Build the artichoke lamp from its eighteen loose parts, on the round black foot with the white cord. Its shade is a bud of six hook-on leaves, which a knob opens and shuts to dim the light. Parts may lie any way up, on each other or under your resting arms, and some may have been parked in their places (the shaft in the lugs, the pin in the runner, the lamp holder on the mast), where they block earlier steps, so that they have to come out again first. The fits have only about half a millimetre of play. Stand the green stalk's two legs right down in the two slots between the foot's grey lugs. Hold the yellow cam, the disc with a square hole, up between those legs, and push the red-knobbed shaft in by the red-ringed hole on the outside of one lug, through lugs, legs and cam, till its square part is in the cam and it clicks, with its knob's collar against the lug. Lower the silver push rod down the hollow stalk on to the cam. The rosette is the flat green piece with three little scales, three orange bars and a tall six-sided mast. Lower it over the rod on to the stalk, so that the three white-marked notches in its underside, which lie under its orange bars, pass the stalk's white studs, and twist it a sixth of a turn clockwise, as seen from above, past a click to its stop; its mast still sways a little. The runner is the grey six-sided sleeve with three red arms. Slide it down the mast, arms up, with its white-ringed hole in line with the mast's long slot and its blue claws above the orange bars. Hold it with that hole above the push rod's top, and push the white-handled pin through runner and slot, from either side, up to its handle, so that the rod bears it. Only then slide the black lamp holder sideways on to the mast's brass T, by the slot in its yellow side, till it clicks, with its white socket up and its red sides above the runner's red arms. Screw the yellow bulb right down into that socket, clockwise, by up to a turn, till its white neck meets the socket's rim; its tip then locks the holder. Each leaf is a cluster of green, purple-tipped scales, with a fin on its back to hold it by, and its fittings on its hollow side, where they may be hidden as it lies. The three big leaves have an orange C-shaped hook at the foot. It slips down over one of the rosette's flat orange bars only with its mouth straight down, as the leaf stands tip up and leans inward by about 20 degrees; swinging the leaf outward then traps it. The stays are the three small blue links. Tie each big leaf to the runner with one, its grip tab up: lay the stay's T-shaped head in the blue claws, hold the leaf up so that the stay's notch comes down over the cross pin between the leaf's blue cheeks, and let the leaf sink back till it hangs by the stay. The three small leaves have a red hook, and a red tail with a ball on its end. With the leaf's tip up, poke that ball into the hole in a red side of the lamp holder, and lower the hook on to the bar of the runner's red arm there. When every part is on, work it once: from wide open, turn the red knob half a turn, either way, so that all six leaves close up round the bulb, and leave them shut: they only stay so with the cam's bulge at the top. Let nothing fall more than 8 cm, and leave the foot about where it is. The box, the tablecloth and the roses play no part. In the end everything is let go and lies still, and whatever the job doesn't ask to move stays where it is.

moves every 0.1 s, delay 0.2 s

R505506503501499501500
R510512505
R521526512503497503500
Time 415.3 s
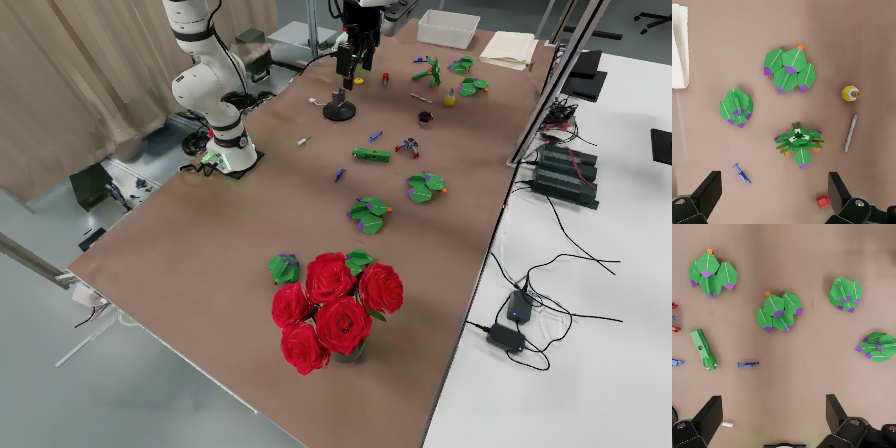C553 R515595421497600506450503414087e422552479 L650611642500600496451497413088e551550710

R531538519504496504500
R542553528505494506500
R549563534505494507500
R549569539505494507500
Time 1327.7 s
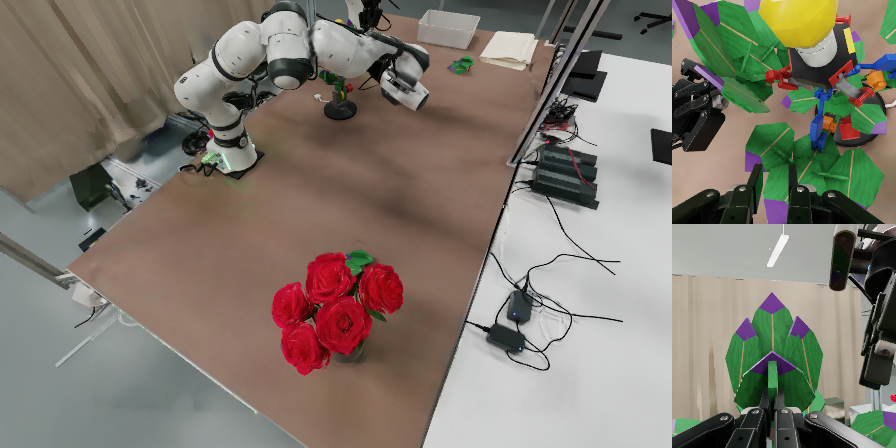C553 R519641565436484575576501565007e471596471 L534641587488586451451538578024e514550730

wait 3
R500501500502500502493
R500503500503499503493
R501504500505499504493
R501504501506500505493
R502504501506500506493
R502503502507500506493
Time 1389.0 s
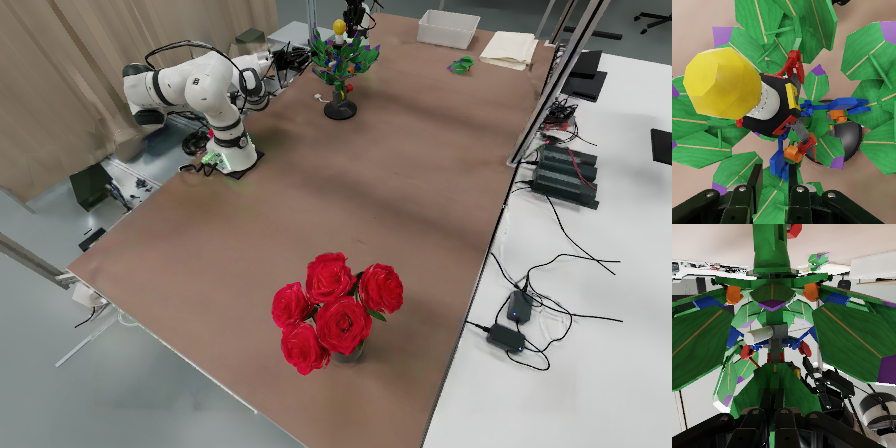C553 R483647577597493523476499597008e324653514 L518641593489586451450538578024e509553738

R505498502
R505496501
R505495501
R505495501
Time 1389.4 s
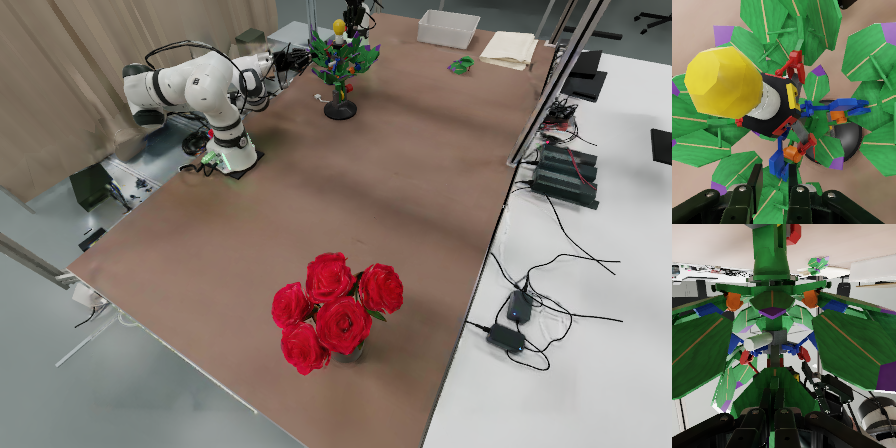C553 R483648577597493523477499597008e325653515 L518641593489586451450538578024e509553738

R505495501
R505494501499501500493
R505493501498501504493
R505493501498501507493
R503496501498501511493
R502503499497501516493
R499507498497501519493e505383530
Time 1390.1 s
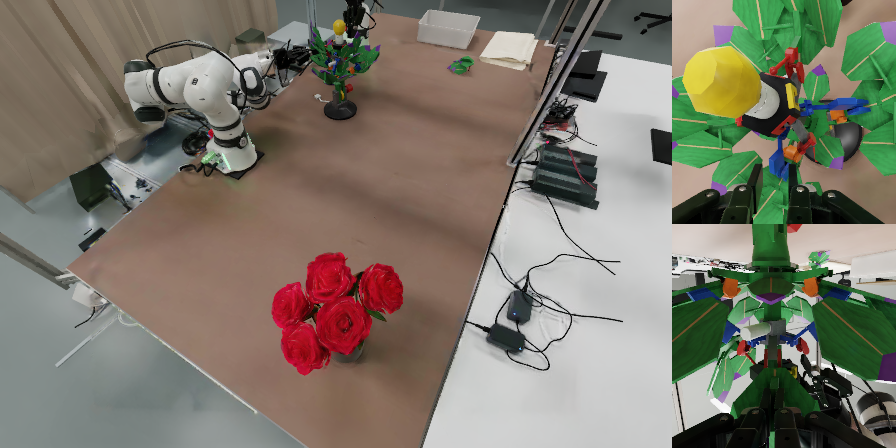C553 R484644578597492523477501597008e325647520 L518641593489586451450538578024e509553738

R498507495497501520493
R498507493497501520493
R498507492497500519493
R498507492497500518493
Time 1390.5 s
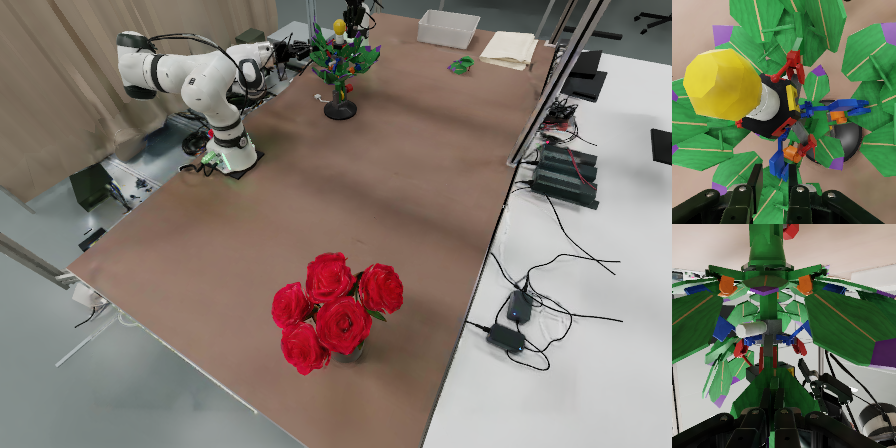C553 R484643580597504522478500598008e325628526 L518641593489586451450538578024e509553738

R498508492497499514493
R497509493498499511493
R497510493498499508493
R497510494498499506493
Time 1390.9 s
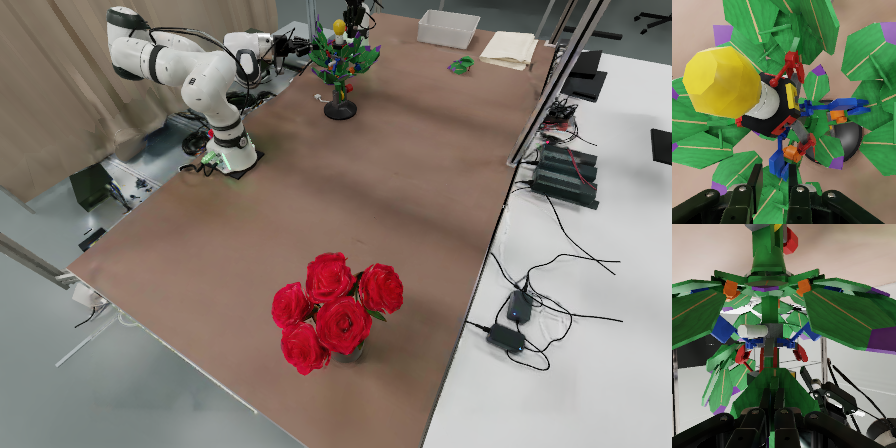C553 R484642579597514521479499598008e327614527 L518641593489586451450538578024e509553738

R498510494498499506493
R499510494498499506493
R499510494498499506493
R499510494498499506493
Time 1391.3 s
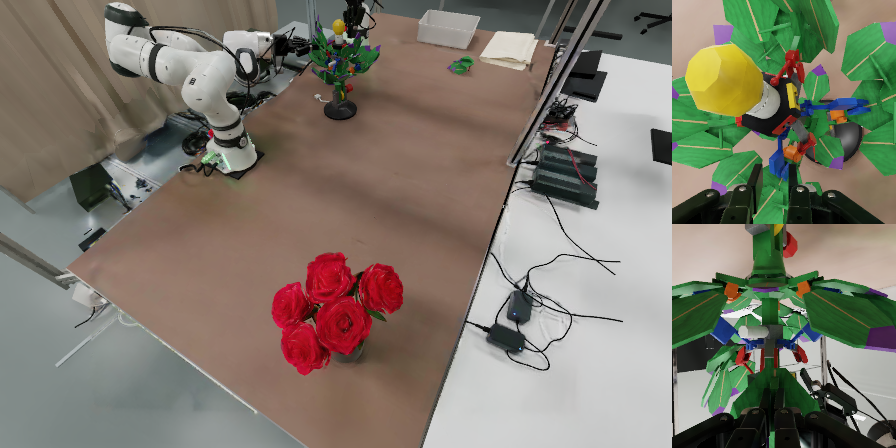C553 R484642579597515521479499598008e327611526 L518641593489586451450538578024e509553738

R499510494498499506493
R499510494499499506493
R498510495500500506493
R497510497500500506493e506478498
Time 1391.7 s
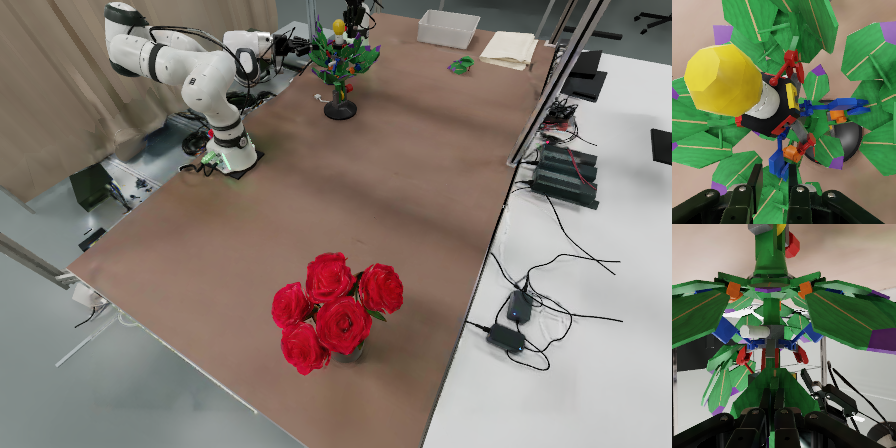C553 R484642578596516521479501598008e327610526 L518641593489586451450538578024e509553738

R497510500500499505493
R497510500501499505493
R497510500502500505493e505484499
R498510499502500505493e504486499
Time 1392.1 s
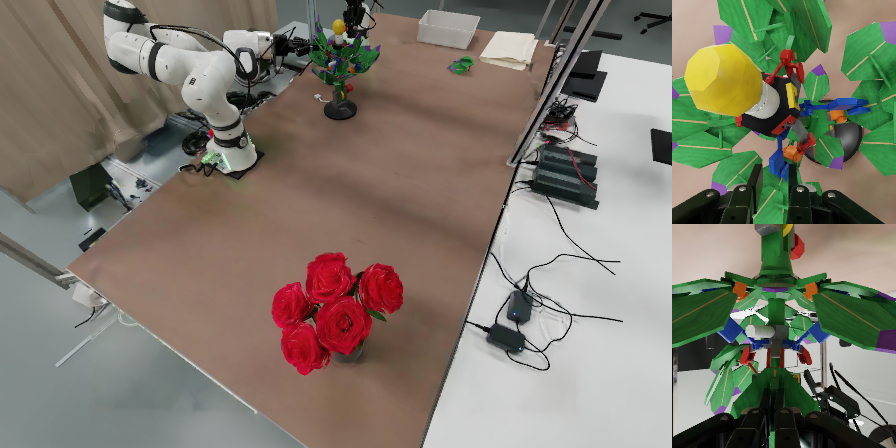C553 R484642578596516522478502598008e328608526 L518641593489586451450538578024e509553738

R499510499501500505493
R498510500501500505493
R498510500502500505493
R498510500502500505493
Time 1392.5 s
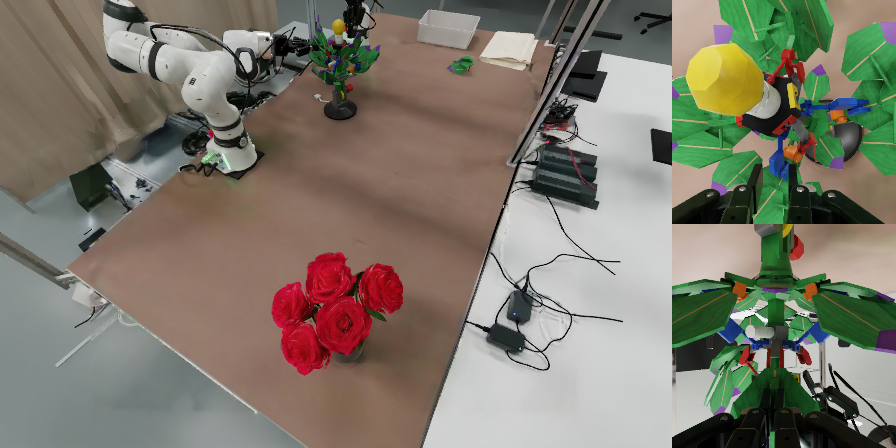C553 R484642578596517522478502597008e328608526 L518641593489586451450538578024e509553738

R498510500502500505493e502491498
R498510500502500505493e502491498
R498510499503501505493
R497510499502501504493
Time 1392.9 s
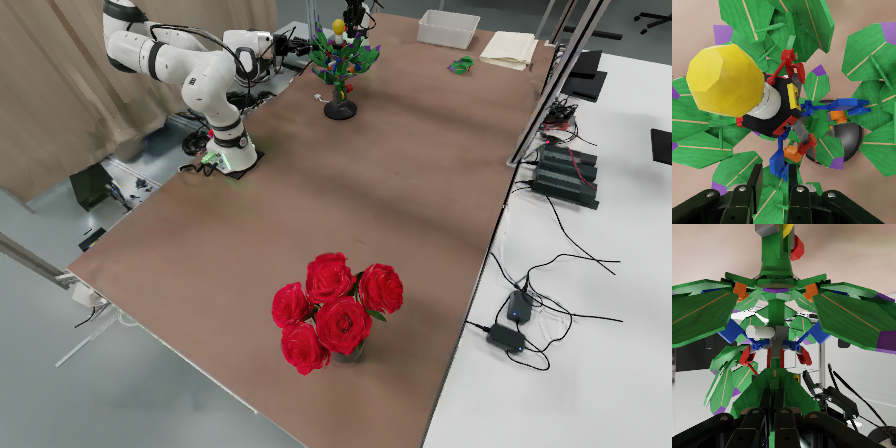C553 R484642578596517522477502597008e328607526 L518641593489586451450538578024e509553738

R497510500502501504493
R498510500502501504493e502492499
R498510500502501504493e503492500
R498510500501501504493
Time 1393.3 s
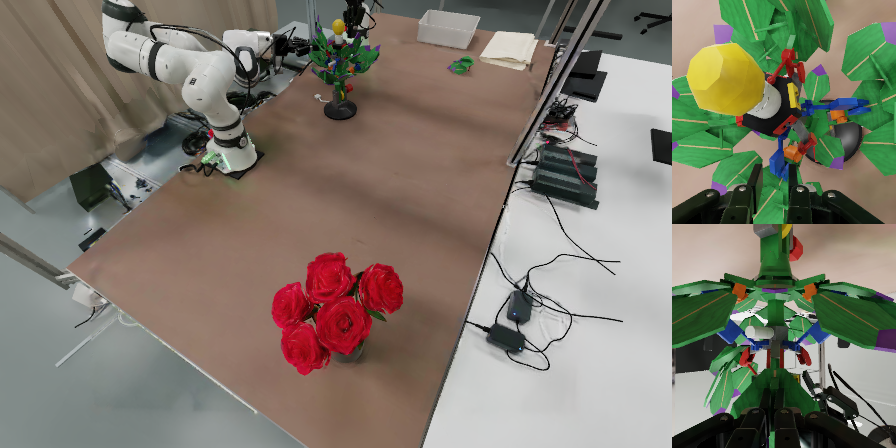C553 R484642578596517522477501597008e328607525 L518641593489586451450538578024e509553738

R498510501501500504493
R498511502501500504493
R498511502502500504493e503492500
R498510502502500504493
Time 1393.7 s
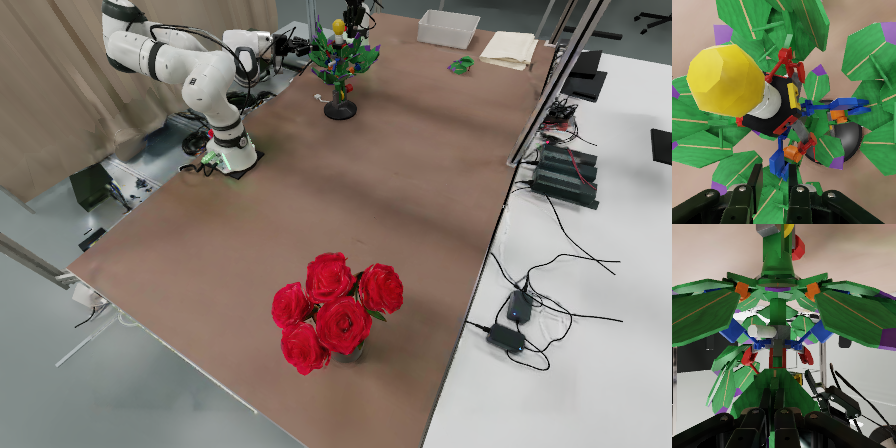C553 R484642577596517522478502598008e328607525 L518641593489586451450538578024e509553738

R498510502502500504493
R498510502502500504493
R498510502502500504493
R498509502501500506493
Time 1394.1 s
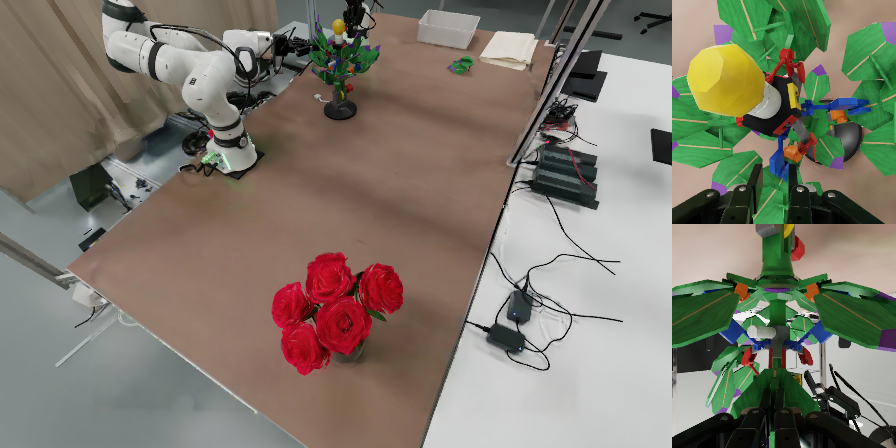C553 R484642577596517522478502597008e328607525 L518641593489586451450538578024e509553738

R498507501500500508493
R498505500500500510493
R497505499499500511493
R497504499498500511493
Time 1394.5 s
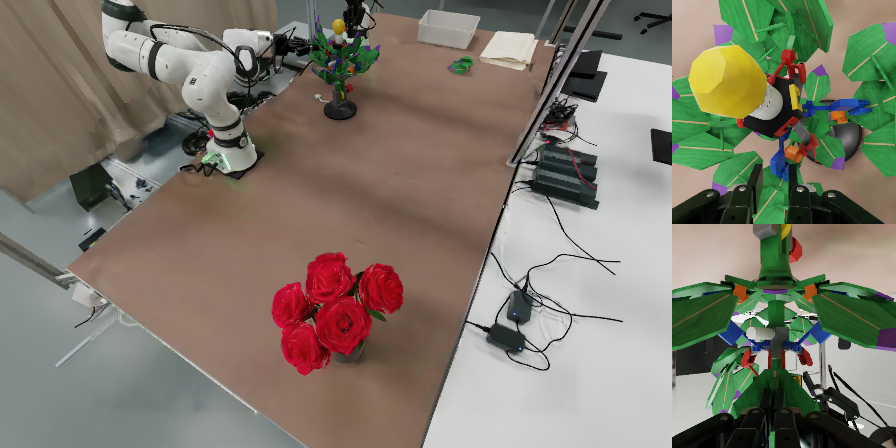C553 R484642578596520522478500598008e328605524 L518641593489586451450538578024e509553738

R497504499498500511493
R497504500497499510493
R497504501497499510493
R498504501497499510493
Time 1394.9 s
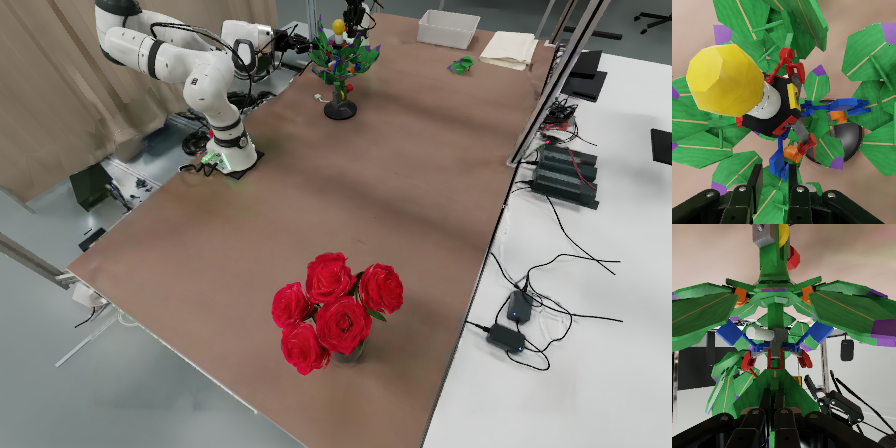C553 R484641578594528521479498598008e329598520 L518641593489586451450538578024e509553738

R498503501497499510493
R498503501497499510493
R497503502497499510493
R498505503498499506493
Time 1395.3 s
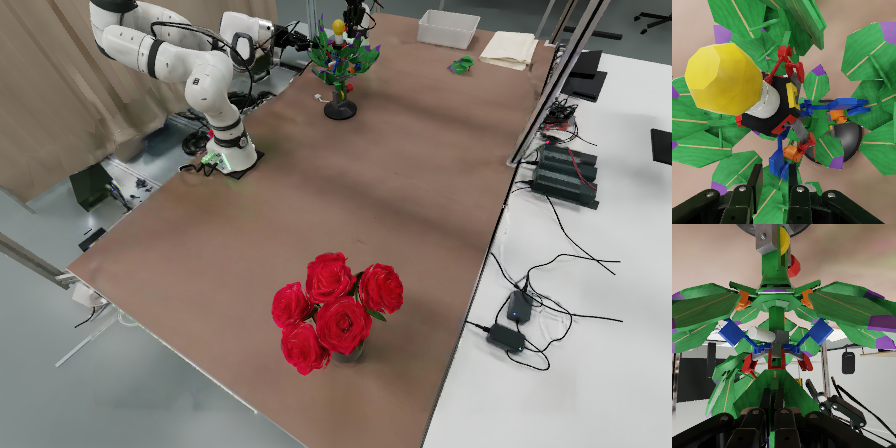C553 R484640577592534520479498598008e330594517 L518641593489586451450538578024e509553738

R498507505499499502493
R498508505499499498493
R499508505500499496493
R500508504501499495493e500508513
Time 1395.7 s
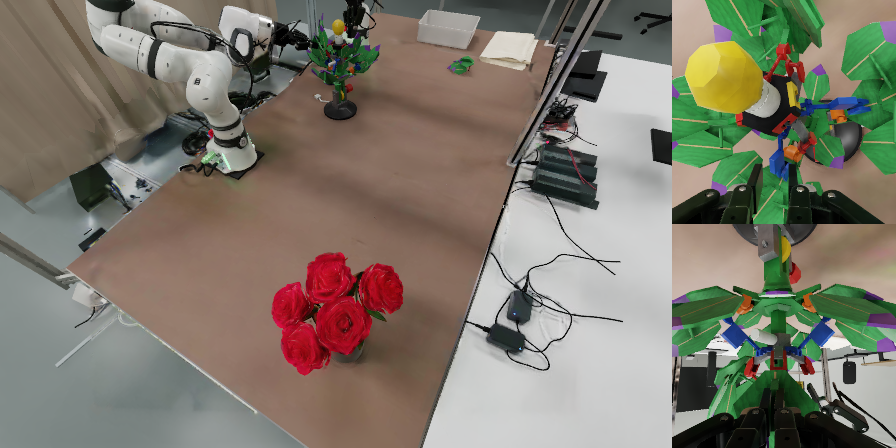C553 R483641577590537521478499598008e330592515 L518641593489586451450538578024e509553738

R502507502502500494493
R503506502502501493493
R503505502502501493493
R503504502502501492493
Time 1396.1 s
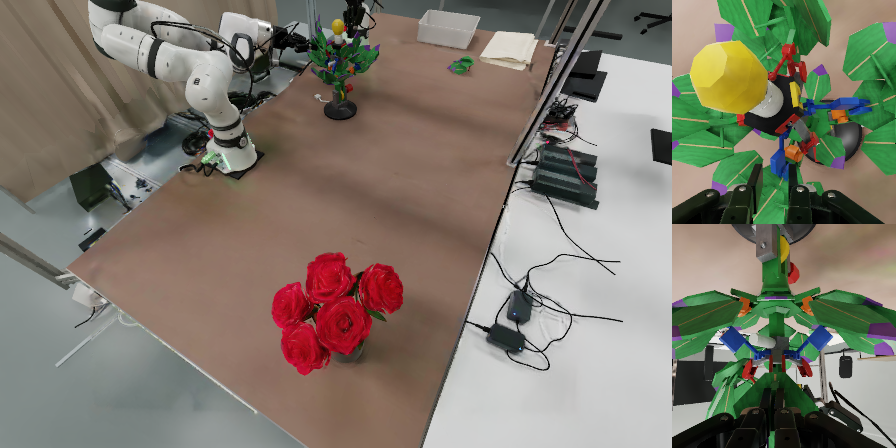C553 R483643578592533522477499597008e330594517 L518641593489586451450538578024e509553738

R504501501502501491493
R504499500502501491493
R504497499502502490493
R504496499502502489493
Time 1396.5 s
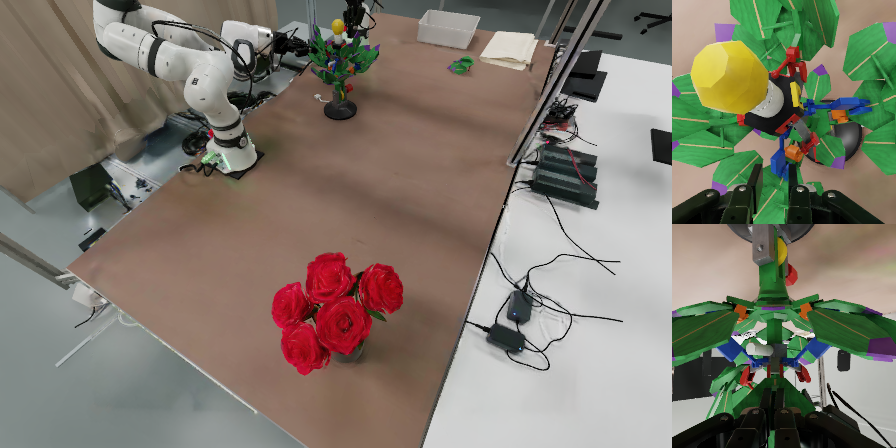C553 R483646578593529523477499597008e330597521 L518641593489586451450538578024e509553738

R504495500502502489493e491541516
R505495500502502488493e491543516
R506495502502501488493
R507494505502501488493
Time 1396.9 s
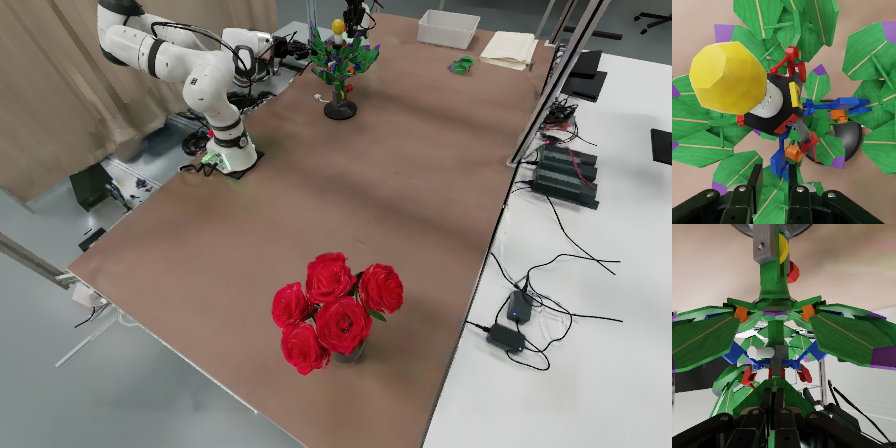C553 R482648577595523522477499597008e329603524 L518641593489586451450538578024e509553738

R508493504502501488493e494549516
R508493504503502488493
R507493504503501488493
R506493504503501487493e493560508
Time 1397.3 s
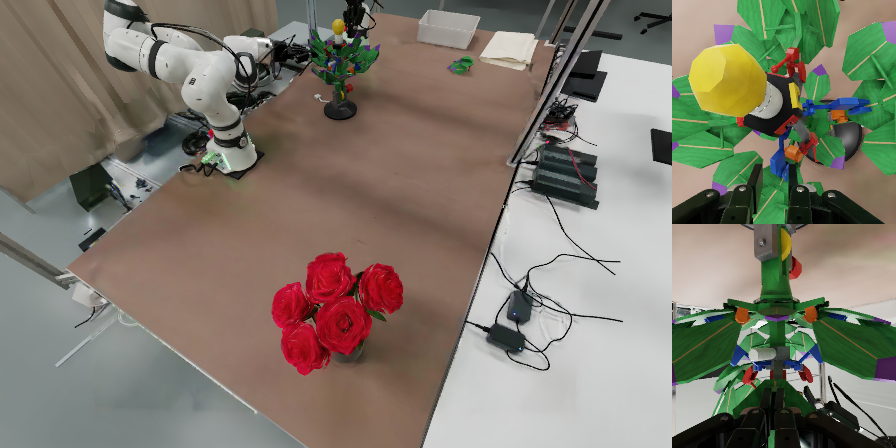C553 R483649577596518523477500597008e328609526 L518641593489586451450538578024e509553738

R507494503503501487493
R507495504503501488493
R508496504502501488493
R508495503502501490493
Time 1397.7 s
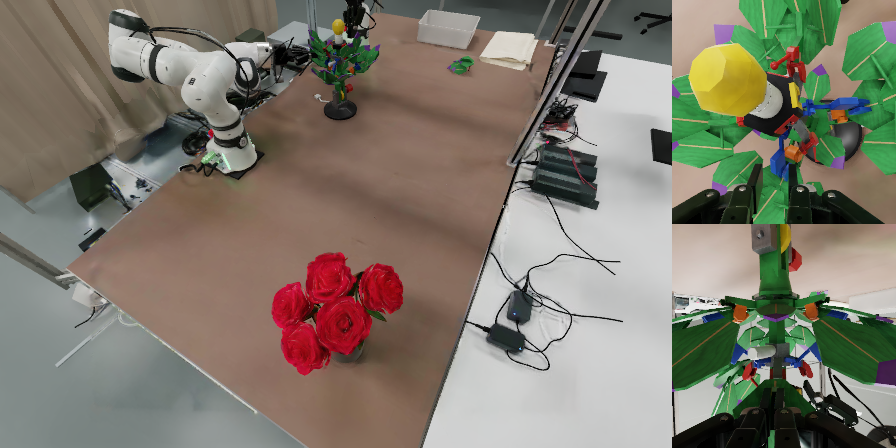C553 R482649577597511523477500597008e326619527 L518641593489586451450538578024e509553738

R508496502502502492493
R508496501502502494493
R506496501502502496493e501527503
R505496501502501496493
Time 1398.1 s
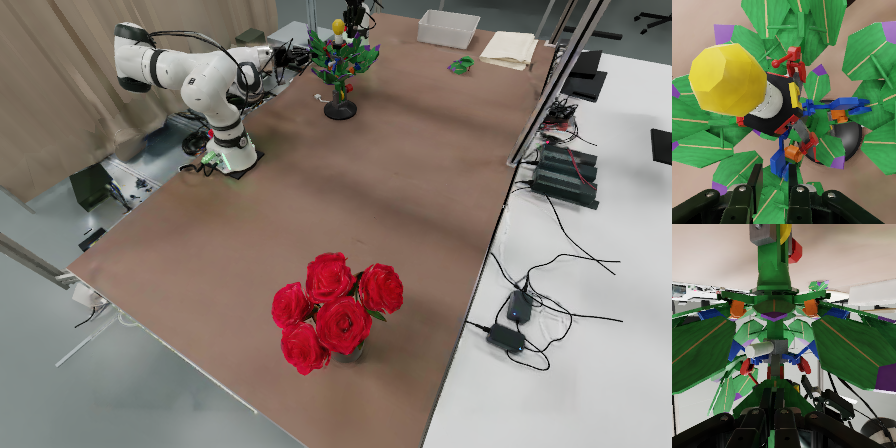C553 R483649578597505523477501597008e325627527 L518641593489586451450538578024e509553738

R504498501501501497493
R505499501501501497493
R505499500500501497493
R505499500500501497493
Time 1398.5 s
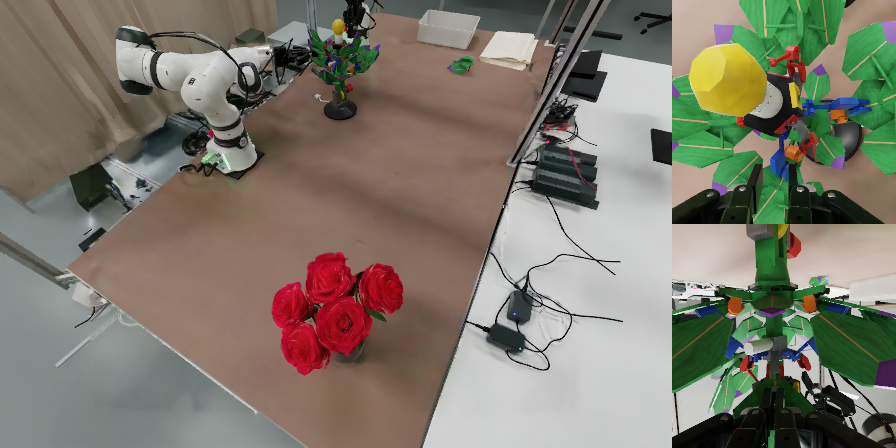C553 R483648578597504523477499597008e325629527 L518641593489586451450538578024e509553738

R505499500500501497493
R505499500500501497493
R505499500500501497493
R505499500500501497493
R505499500500501497493
R504497501
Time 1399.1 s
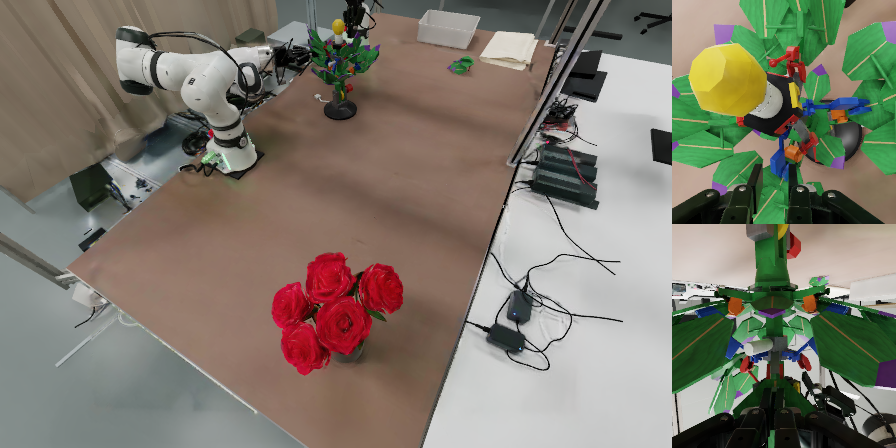C553 R483648578597504522478499597008e325629527 L518641593489586451450538578024e509553738

R503497501
R501497501
R500497500
R500497500
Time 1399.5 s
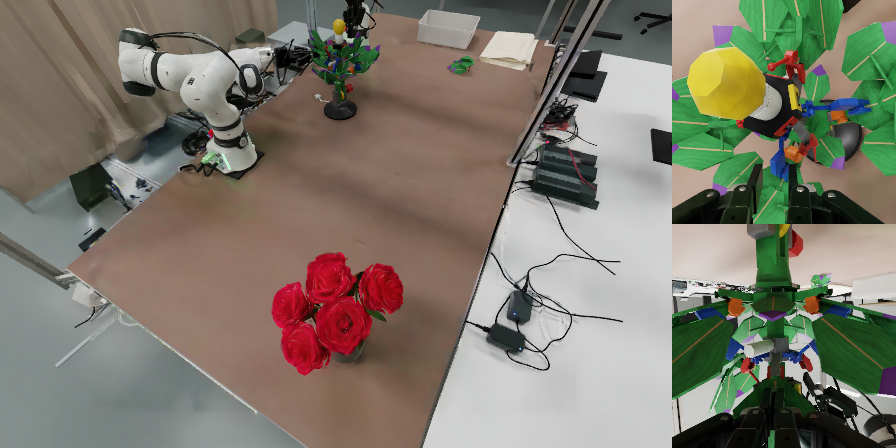C553 R484648578598503522478500598008e326631528 L518641593489586451450538578024e509553738

R500497500
R500497500
R500497500
R500497500
R500497500
R500498499
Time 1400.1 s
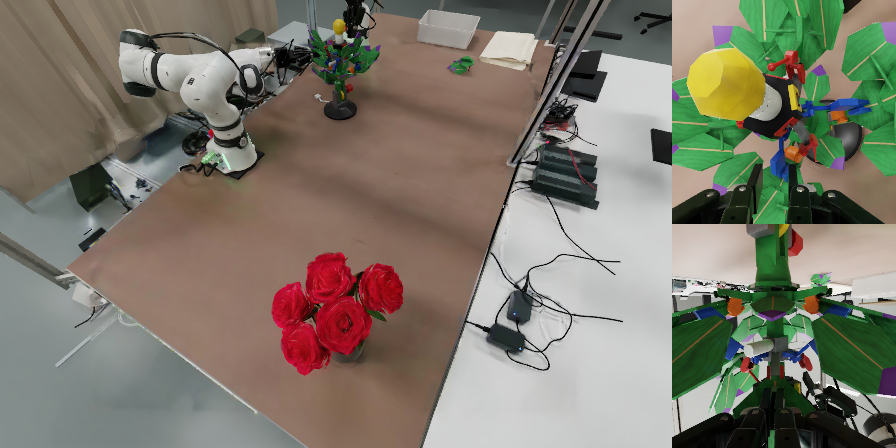C553 R484648578598502522478500598008e326632528 L518641593489586451450538578024e509553738

R500498499
R500498499
R500498500
R500498500
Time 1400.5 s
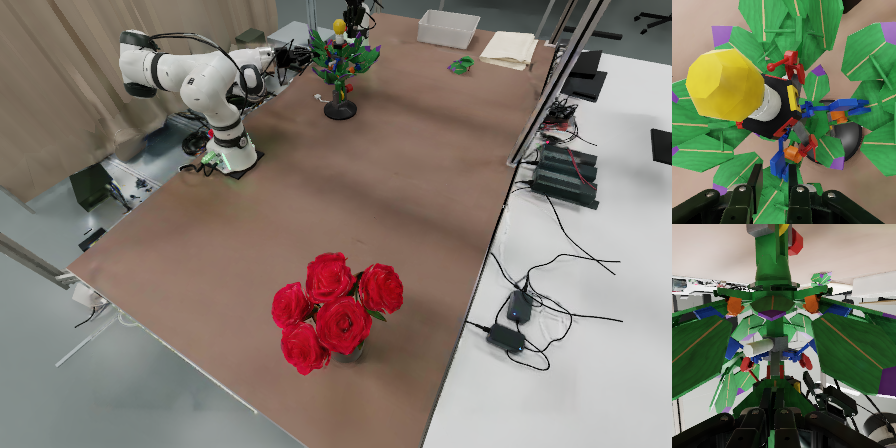C553 R485648578598502522478500598008e326633528 L518641593489586451450538578024e509553738

R501499500500500498493
R501500500501500496493
R502501500501499495493
R503501500501499494493e504528503
R504501500501499493493
R504501500502499493493
R504500501501500495493e508512513
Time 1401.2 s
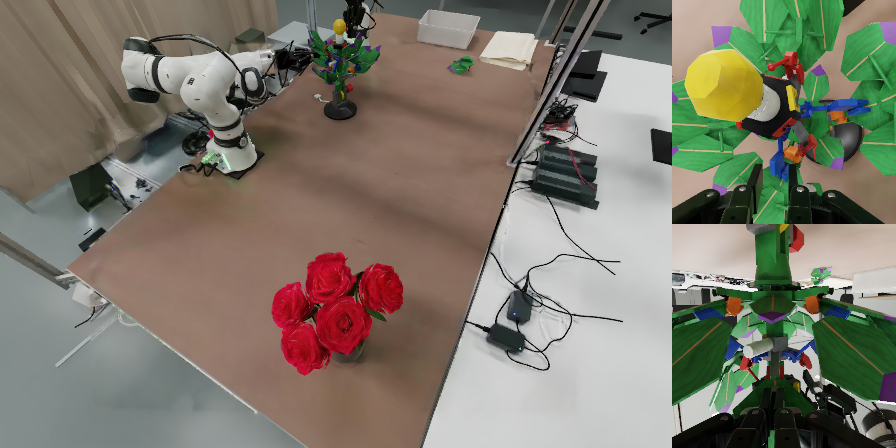C553 R485649578597498522478500598008e326639527 L518641593489586451450538578024e509553738

R503500501500500496493e507502514
R503499501
R503499501
R503499500
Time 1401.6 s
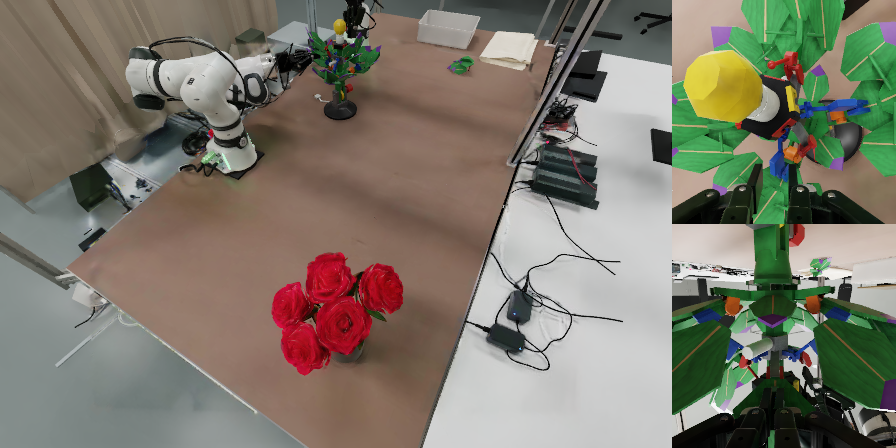C553 R485649579597492523477501597008e327645528 L518641593489586451450538578024e509553738

R502499499
R502499498
R502499498
R502499498
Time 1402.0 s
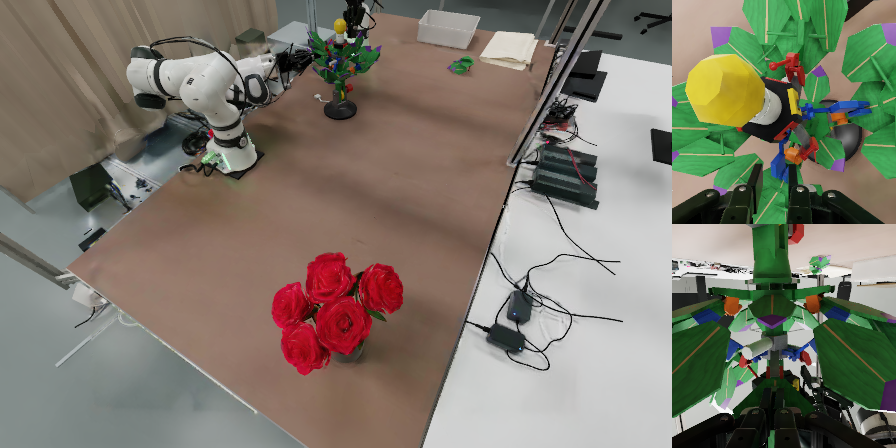C553 R485649579597492523477501597008e328645529 L518641593489586451450538578024e509553738

R502499498
R502499498
R502499498
R502499498
R501500498
R500500498
R499501498
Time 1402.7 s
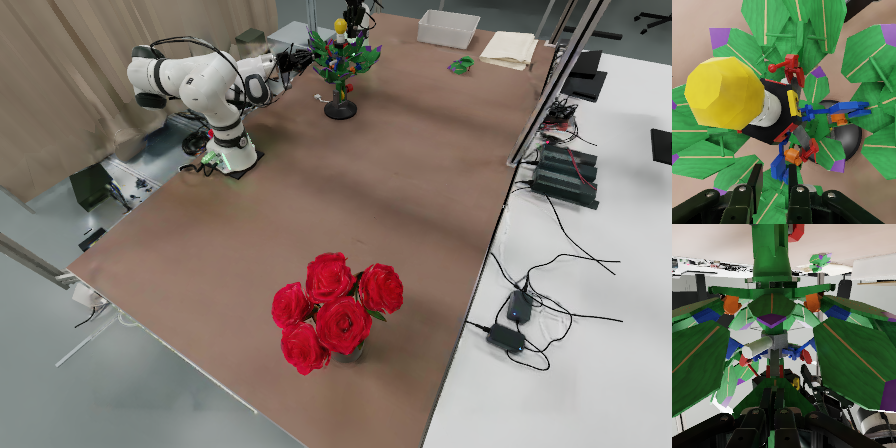C553 R486649579597491523477501597008e328645530 L518641593489586451450538578024e509553738

R499501498
R499501499
R499500499500501506493
R499499499499501509493
R499498498498501512493
R498498495499501514493
